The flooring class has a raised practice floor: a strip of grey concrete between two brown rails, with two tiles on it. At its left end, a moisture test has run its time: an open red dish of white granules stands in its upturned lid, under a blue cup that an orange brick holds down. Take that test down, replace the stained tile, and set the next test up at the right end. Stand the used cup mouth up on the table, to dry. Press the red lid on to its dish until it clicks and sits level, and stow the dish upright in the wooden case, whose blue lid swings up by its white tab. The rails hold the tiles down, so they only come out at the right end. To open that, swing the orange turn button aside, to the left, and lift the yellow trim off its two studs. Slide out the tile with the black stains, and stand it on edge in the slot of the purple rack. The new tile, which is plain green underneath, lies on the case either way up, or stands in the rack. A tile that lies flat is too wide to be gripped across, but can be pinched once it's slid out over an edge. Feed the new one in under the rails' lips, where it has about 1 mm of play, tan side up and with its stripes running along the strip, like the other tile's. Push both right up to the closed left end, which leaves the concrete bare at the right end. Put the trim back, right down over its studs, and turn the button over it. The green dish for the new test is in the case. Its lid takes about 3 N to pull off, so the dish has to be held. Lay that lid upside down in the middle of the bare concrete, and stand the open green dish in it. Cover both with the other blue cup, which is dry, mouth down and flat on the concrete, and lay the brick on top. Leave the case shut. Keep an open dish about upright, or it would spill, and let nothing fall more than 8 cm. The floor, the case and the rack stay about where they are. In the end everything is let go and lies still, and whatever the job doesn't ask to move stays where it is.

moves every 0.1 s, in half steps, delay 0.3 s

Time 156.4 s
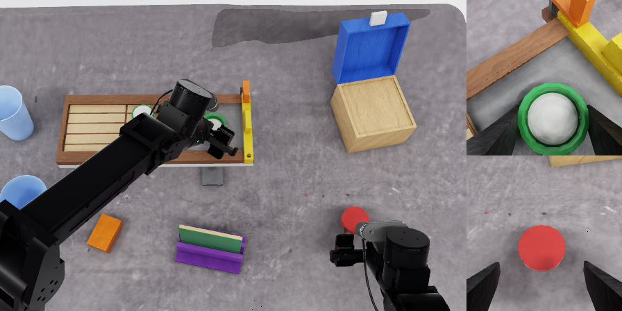C564 R572714317496570571600501505073 L500705367536576553583500444055

L500502500498500500516
L500500500498500500516
L500500500500500500512
L500496502
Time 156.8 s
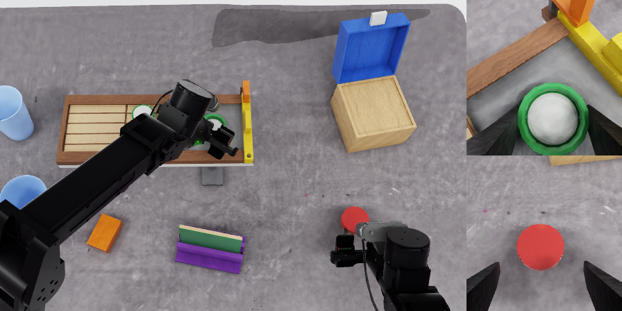C564 R572715317496571571600500505073 L500706367536577553583499445056

L500496502
hold
hold
L493480488
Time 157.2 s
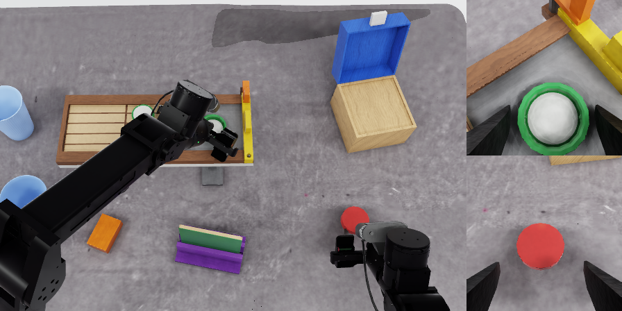C564 R572715317496571571600500505073 L500706367536577553583499445069

L483462477
L448446467500494500500
L418444465498488502500
L385452477496480502500
L370460488498476502500
L376478493496476502500
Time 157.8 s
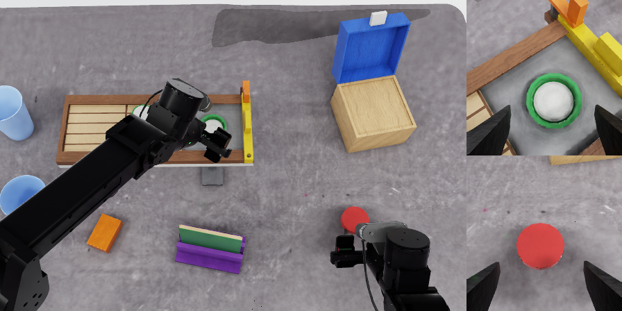C564 R572715317496571571600500505073 L494698363536576555584499446069

L388484493498478502500
L422500491498484502500
L446508493498490502500
L476510495
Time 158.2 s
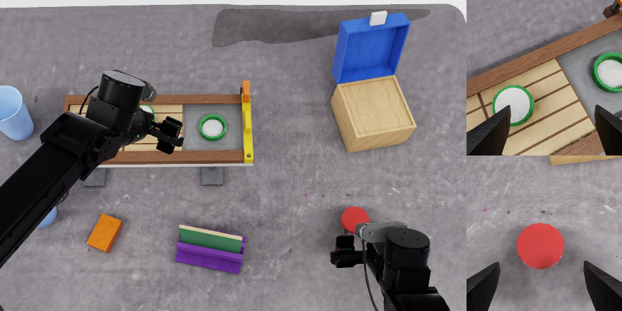C564 R572715317496571571600500505073 L471689362527576559592499460069

L490504497
hold
hold
hold
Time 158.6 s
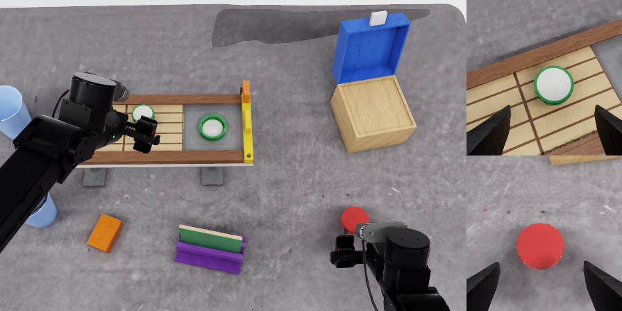C564 R572715317496571571600500505073 L461690361522577560594499466069

L505516510
L513530523
L518548535
L520552541
L518540537
L514526531
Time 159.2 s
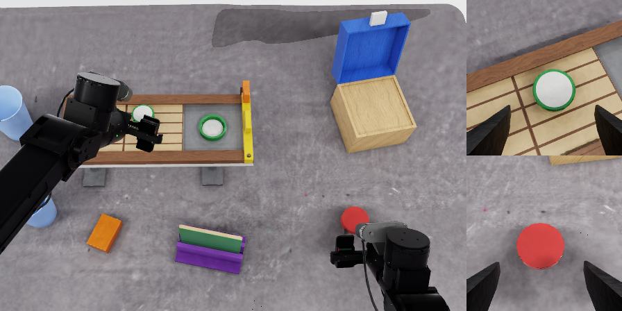C564 R572715317496571571600500505073 L463693363522577560594499466069

L509510519
L506502508
L504498502
L504498502
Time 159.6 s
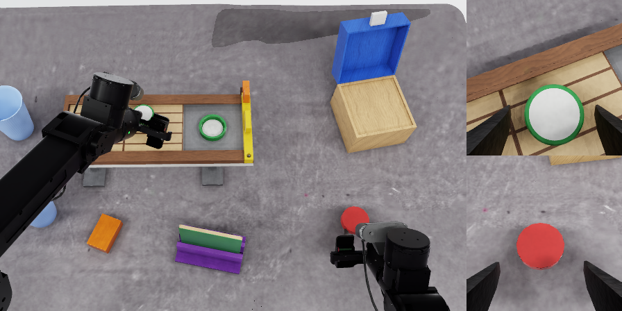C564 R572715317496571571600500505073 L465701369522577559594499466069

L504498502
hold
hold
hold
hold
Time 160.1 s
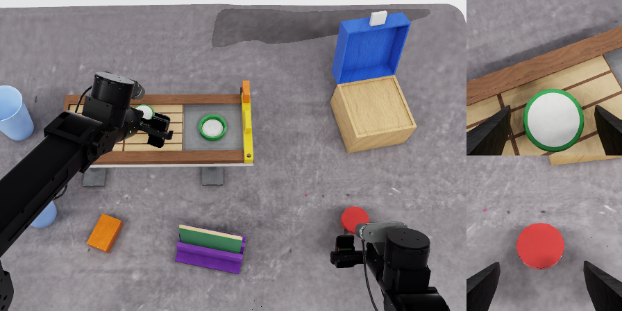C564 R572715317496571571600500505073 L465701370522577560594499466069

L500500500500500500462
L500500500500500500462
L500500500500500500475
L500500500500500500488
L500500500500500500488
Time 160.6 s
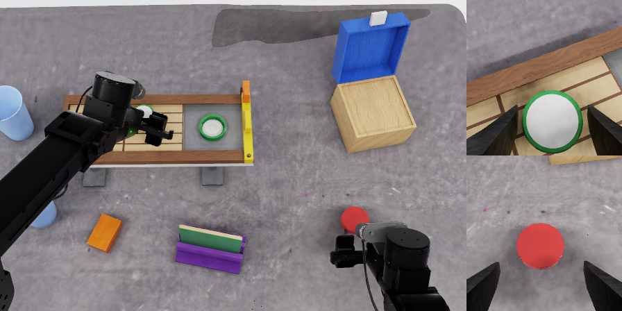C564 R572715317496571571600500505073 L466701370522577560594499466050

L500500500500500500488
L508482494500504500490
L517464491
L558462465500516500490
L596472444502526500490
L610484435500530500490
